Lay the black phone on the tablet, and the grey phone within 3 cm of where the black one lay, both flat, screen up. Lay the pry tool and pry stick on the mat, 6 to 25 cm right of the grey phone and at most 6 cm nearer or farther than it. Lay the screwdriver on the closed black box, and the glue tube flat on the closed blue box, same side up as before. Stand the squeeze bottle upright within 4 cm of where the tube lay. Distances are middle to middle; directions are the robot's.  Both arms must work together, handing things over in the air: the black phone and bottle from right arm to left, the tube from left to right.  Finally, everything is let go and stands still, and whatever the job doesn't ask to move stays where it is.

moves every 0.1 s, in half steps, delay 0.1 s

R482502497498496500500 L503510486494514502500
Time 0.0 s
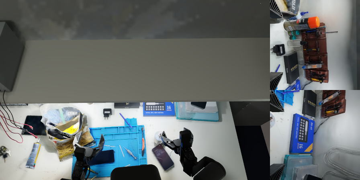C563 R550773335483558580598504518108e586758215 L441772332513526596599502486108e423747186

R462502493496490498500 L504522472486530503500
R452500494496488498500e517504537 L494524467483534507500e422462502
R452498496496488500500e525500540 L494522467485532509500e423462506
R456504495494488498490 L496526468485532509485
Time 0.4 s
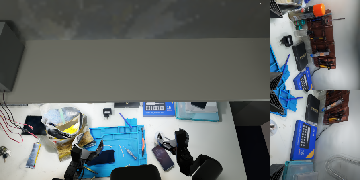C563 R542774333479560577597504524108e587759219 L444776327532535588594501466108e413742186

R456504495496488498490 L495530465483532509485
R454502494496488498483e515500539 L492528467485534511477
R455504491494488498488e523496542 L494526469485534511483
R456506493496488498485 L494526469487532511480
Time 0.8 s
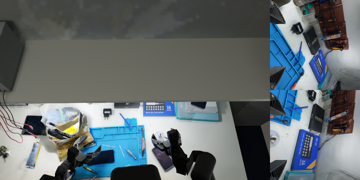C563 R533775331474564572595503532095e589760227 L445781319550546573582501443088e401736189

R456508493496488498490 L494526469487534513486
R455510491494488498486e515496541 L494526467487534513481
R454508493496488498489e525490546 L494524469489534513486
R459514489496486494485 L494526469491534515480
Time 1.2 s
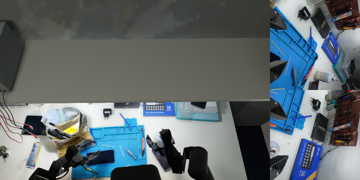C563 R524776329469566568592503539080e590760234 L445786312562557553565500424067e390730196

R457516487494488496489 L494526469493534515486
R459516487494488498485e513492537 L494526469493534514480
R459516485496488498490e525484538 L490526469493534514486
R467524483496488494486 L490528469495536514480
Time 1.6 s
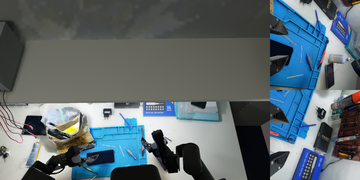C563 R516779326465569563589503546066e592759241 L445791306567565536546501411048e382725203

R463526481494488496490 L490528467495536514486
R467528483494490496485 L486528467495536512480
R465528483496490498489e510492527 L484528469497536510486
R467528483496490498491e516488527 L480530470497536510489
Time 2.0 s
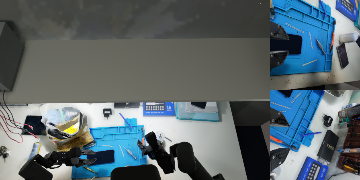C563 R509785322462573557584502554048e592759246 L442796299568573513518501402024e375719213

R473532482494488494500 L480528470497534510494
R473530484496488496500 L480524476499530510500
R473528486496490498500 L484522477499528508500
R477526484496492498500 L485518481500524506500
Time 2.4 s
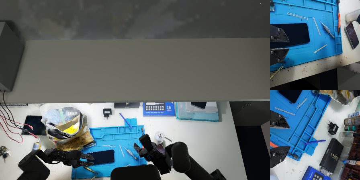C563 R503791319460575552580501560042e593758249 L439801293564577497494501400015e371715222

R477524488496492496500e500496522 L485518481500522506500
R479522486496492496500e504492524 L485516483500518506500
R485522491498494496500 L487514485500516504500
R487520491498494498500 L489512487500516504500
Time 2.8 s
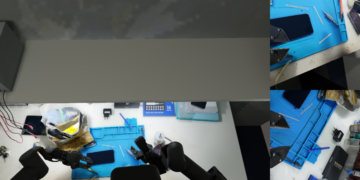C563 R499795316459578548577501564042e592758252 L436804290560579488479501402015e369711229

R485520491498494498500 L489512491500514504500
R485516493 L491510491500512502500
R485516491498496500500 L491510489500512502500
R481524487496492498500e499496518 L491510489500512504500
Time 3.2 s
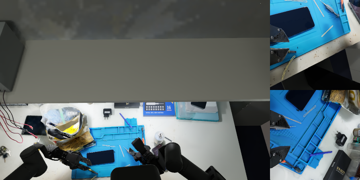C563 R497799315459578547575500566042e591758253 L434806288557580483470501404015e368708234

R479530486496492496500e496496524 L489508491500510504500
R481528489496492496500 L490508493500510502500
R485522491498494498500 L492506493500508502500
R486516493498494498500 L498504498502504500500
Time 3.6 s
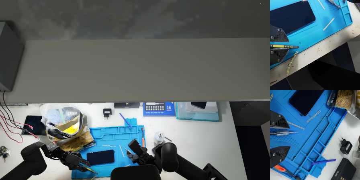C563 R493804312458580542572501570042e590758256 L432808286554581478463499407015e368707237

R489514491 L496504498502504500500e503516490
R488510495 L496506496500504500500e505520488
R490510495498496498500 L498502502500502500500
R490510493e499496514 L496502502500504502500
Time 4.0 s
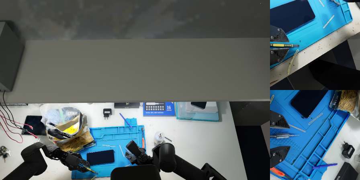C563 R491807311458581540569500572042e588758257 L432808285553581477460500409015e368710236

R492510497 L496504498
R496512496500498498500 L498502498500502500500
R498506498 L498502498
hold
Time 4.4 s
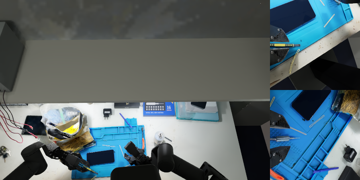C563 R489809310458582539568500573042e588758259 L431808285552582476458500409015e369711236

hold
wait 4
R498506502 L504504498
R496510504 L508506497
R496508502 L508506497
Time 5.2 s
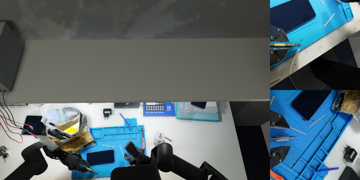C563 R489809310458582539568500573042e588758259 L432809285552582475458500409015e369712235

R496508502 L508504499502502500500
R496510502 L508506499
R496510502 L510506499
R496510502 L508506497
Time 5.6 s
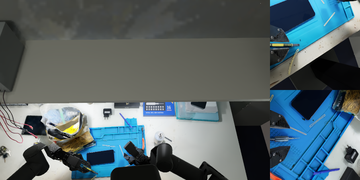C563 R488811311458582539568500573042e587758259 L433811284551582476457500410015e369714234

R496510502 L508508499
R498508500 L506508498
R498510500 L506508498
R498512502 L504510500
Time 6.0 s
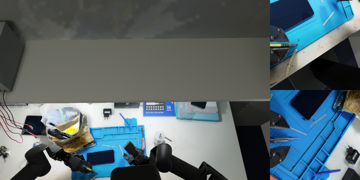C563 R488813311458582539568500573042e587759259 L434812284552582476457500410015e370716234

R500510500 L502508500
R500510500 L502508500
R500512500 L500512500
R502512500 L502510500
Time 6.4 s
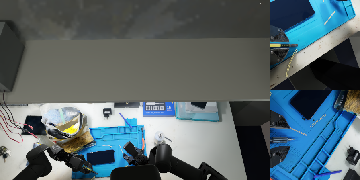C563 R487815311458582539568500573042e587759259 L435814284552582476457500410015e371719233

R502512500 L500508502
R502514500 L500510502
R504512498 L500510500
R504512498 L502510500
